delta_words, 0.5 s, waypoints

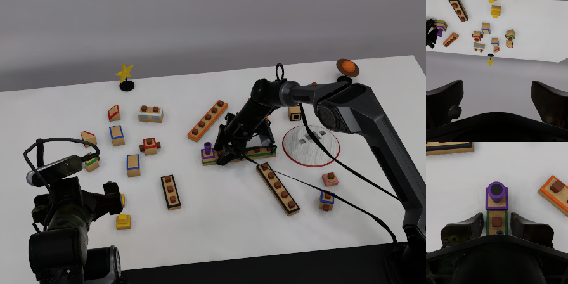R 18 1026 909, -50 86 -9, -16 1 99, 41. L -230 755 579, -8 54 84, -98 9 -15, 87. Camera 1047, 0 73 68, 100 0 0

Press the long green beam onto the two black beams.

R up 3 tipaway 0 close 41 L close 31
